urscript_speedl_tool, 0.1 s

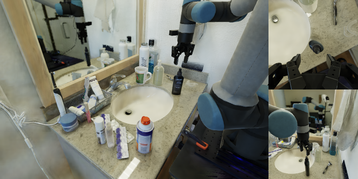R 262 270 761, 0 100 1, 91 0 42, 58. Camera 490, 0 51 86, 100 0 0

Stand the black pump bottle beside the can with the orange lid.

speedl(in_tool([0.009, 0.013, 0.010, 0.00, 0.00, 0.00]), a=5)
rq_move(81)
